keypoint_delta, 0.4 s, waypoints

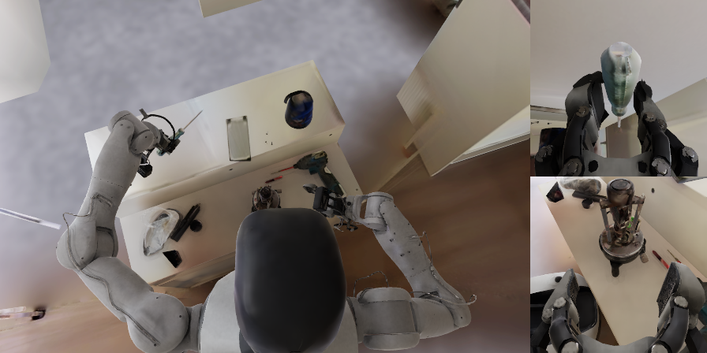R 107 1078 275, -92 34 21, 22 0 98, 94. L -332 1051 476, 12 95 30, -76 -11 64, 31. Camera 1243, -1 95 32, 100 1 0

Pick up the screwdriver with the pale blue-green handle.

R500501499501499507502499497 L509506486541488511487488545
